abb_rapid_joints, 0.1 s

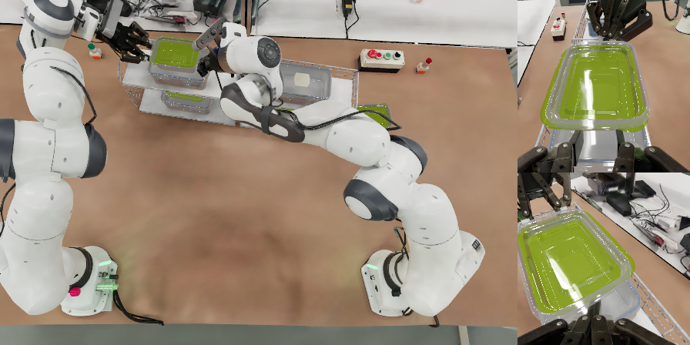R joints 43 47 3 -66 10 157 -15, 641 144 292, 43 57 -70, 80 -60 1, 0. L joints 133 -45 -116 -87 -85 79 121, 661 301 288, -10 -79 -60, -99 11 1, 39. Camera -2 0 1176, 29 -5 -95, 1 -100 5
T_ROB_R: MoveAbsJ [43.1,46.6,3.3,-66.0,9.9,156.7,-15.1], vmax, fine, tool0;
T_ROB_R: g_MoveTo 0.0;
T_ROB_L: MoveAbsJ [132.8,-45.3,-116.3,-86.7,-85.3,78.5,121.0], vmax, fine, tool0;
T_ROB_L: g_MoveTo 38.6;

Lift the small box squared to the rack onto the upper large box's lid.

T_ROB_R: MoveAbsJ [41.9,44.1,4.7,-70.3,10.9,159.0,-16.8], vmax, fine, tool0;
T_ROB_L: MoveAbsJ [134.0,-45.3,-116.4,-86.2,-85.5,77.4,121.5], vmax, fine, tool0;
T_ROB_L: g_MoveTo 39.2;
